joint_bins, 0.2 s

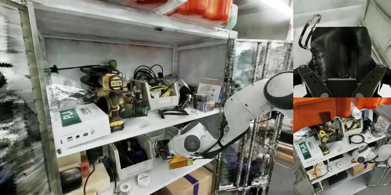R joints -25 67 30 -77 -142 155 119, 832 -25 62, 80 -17 -58, -21 -98 1, 86. Camera 172 452 572, 87 -45 -21, -46 -89 0

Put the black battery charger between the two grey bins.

132 140 127 150 137 139 113 131
